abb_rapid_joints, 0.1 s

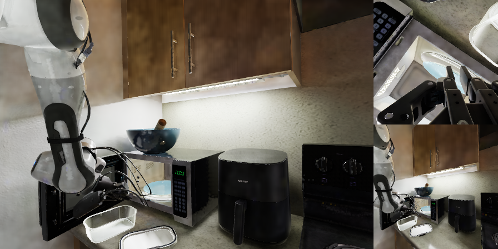R joints 19 22 11 -125 -105 133 105, 605 211 137, 78 -33 -54, 0 86 -51, 15. Camera 6 -293 425, 93 37 0, 37 -93 -2
MoveAbsJ [19.3,22.4,11.1,-125.4,-104.5,133.0,104.7], vmax, fine, tool0;
g_MoveTo 15.2;

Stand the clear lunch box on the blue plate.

MoveAbsJ [21.0,20.6,13.2,-129.5,-103.6,129.6,121.6], vmax, fine, tool0;
g_MoveTo 15.6;
